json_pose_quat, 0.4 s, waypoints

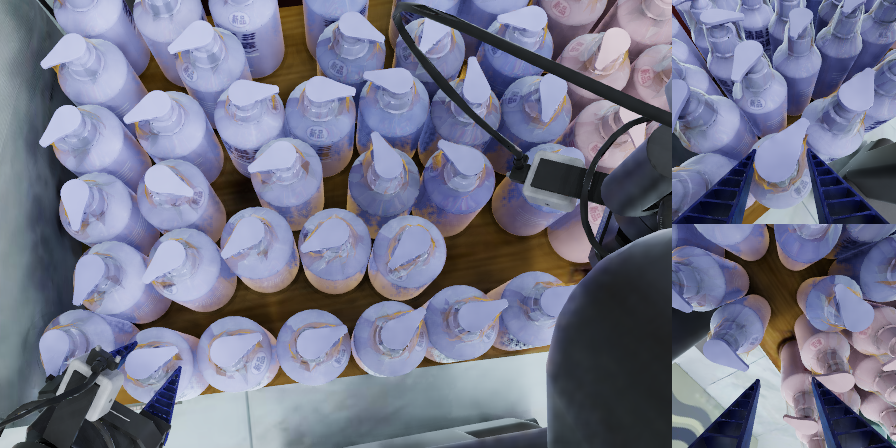R 215 -183 246, 0 1 -100, 85 -53 0, 53. L 179 285 182, 60 -48 -64, -62 -78 0, 52. Camera 129 103 978, 20 -3 -98, -17 -99 0
{"right": {"position": [0.215, -0.183, 0.246], "rotation": [0.002, -0.874, -0.486, -0.002], "gripper": 0.053}, "left": {"position": [0.179, 0.285, 0.182], "rotation": [0.141, 0.855, -0.297, 0.400], "gripper": 0.052}}

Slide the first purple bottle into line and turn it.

{"left": {"position": [0.115, 0.360, 0.213], "rotation": [0.044, 0.889, -0.090, 0.446], "gripper": 0.044}}
